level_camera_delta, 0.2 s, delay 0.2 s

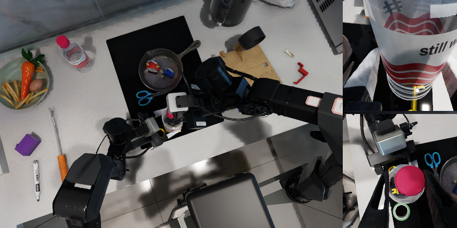R 7 658 110, -74 67 -9, -12 0 99, 32. L 3 799 109, 86 23 45, 47 -1 -88, 61. Camera 906, 0 99 16, 100 0 0

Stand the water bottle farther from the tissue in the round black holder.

R501505498499500499468 L500499501501500500534
